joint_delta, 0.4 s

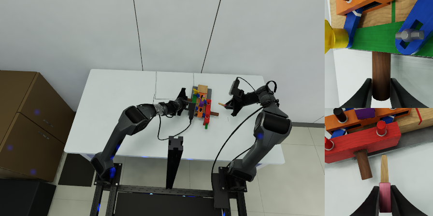R joints -19 103 -66 38 60 -106, 360 -309 115, 20 46 -86, 92 -40 0, 13. L joints -46 132 -88 81 15 -15, 435 -82 46, 66 -34 -67, -67 12 -73, 21. Camera -179 21 1016, 49 3 -87, 4 -100 -1

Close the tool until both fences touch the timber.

R572510490493510493487 L500500500500500500479
